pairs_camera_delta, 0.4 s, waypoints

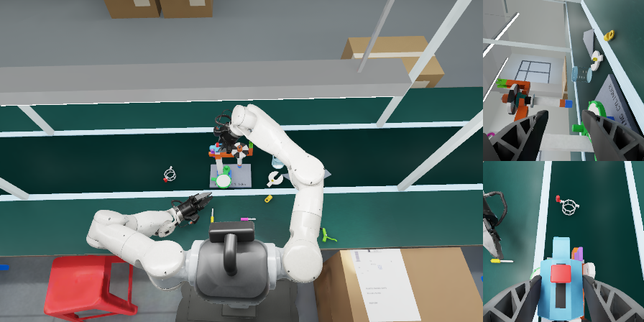R -93 -61 1246, -48 42 77, -6 -89 45, 38. L -156 167 1336, 82 -44 36, -1 62 78, 35. Camera 1395, -1 -50 -86

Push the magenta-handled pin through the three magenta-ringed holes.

R: position x=+14 y=-21 z=+27 rotation rx=-8.0 ry=+2.8 rz=+1.5 grip=-38 | L: position x=+40 y=+40 z=+19 rotation rx=-26.3 ry=+2.7 rz=-0.6 grip=+1
